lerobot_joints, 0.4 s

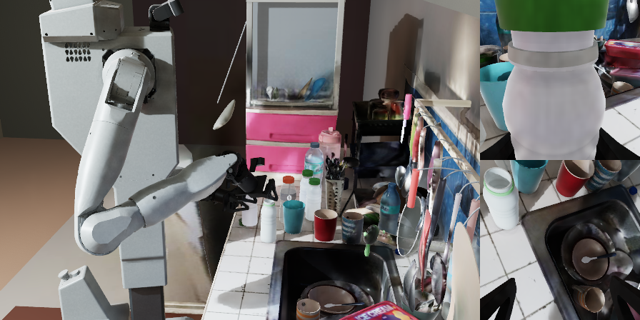R joints 20 -31 8 133 21 -51 41, 412 -167 239, 60 34 -73, 72 -62 30, 80. L joints -28 12 -11 -102 4 -15 27, 399 67 112, 77 -64 -5, -64 -77 0, 54. Camera 120 -1744 960, 12 93 -34, 99 -13 0
{"right_j1.pos": 20.5, "right_j2.pos": -31.3, "right_j3.pos": 8.1, "right_j4.pos": 133.2, "right_j5.pos": 20.7, "right_j6.pos": -50.5, "right_j7.pos": 40.9, "right_grip.pos": 89, "left_j1.pos": -28.3, "left_j2.pos": 11.9, "left_j3.pos": -10.8, "left_j4.pos": -102.0, "left_j5.pos": 4.1, "left_j6.pos": -15.4, "left_j7.pos": 26.5, "left_grip.pos": 60}

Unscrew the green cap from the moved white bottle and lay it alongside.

{"right_j1.pos": -8.7, "right_j2.pos": -45.8, "right_j3.pos": 35.2, "right_j4.pos": 130.8, "right_j5.pos": 44.9, "right_j6.pos": -53.0, "right_j7.pos": 83.5, "right_grip.pos": 88, "left_j1.pos": -25.1, "left_j2.pos": 11.0, "left_j3.pos": -19.3, "left_j4.pos": -99.9, "left_j5.pos": -0.3, "left_j6.pos": -14.5, "left_j7.pos": 30.3, "left_grip.pos": 49}
